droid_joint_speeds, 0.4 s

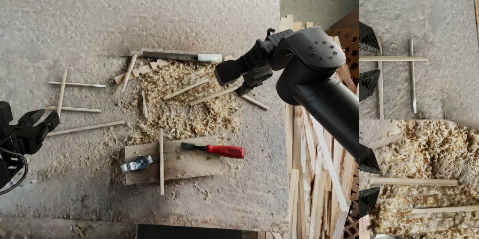R joints -68 -18 78 -54 13 8 72, 566 -92 56, 1 14 -99, 90 43 7, 23. L joints -3 96 -44 -111 91 2 21, 430 480 85, 67 6 -74, 0 -100 -9, 29. Camera 295 58 761, 21 3 -98, 7 -100 -2

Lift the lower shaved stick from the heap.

[0.00, 0.00, 0.00, 0.00, 0.00, 0.00, 0.00, 0.74, -0.01, 0.08, -0.02, -0.07, 0.05, -0.03, 0.02, 0.69]
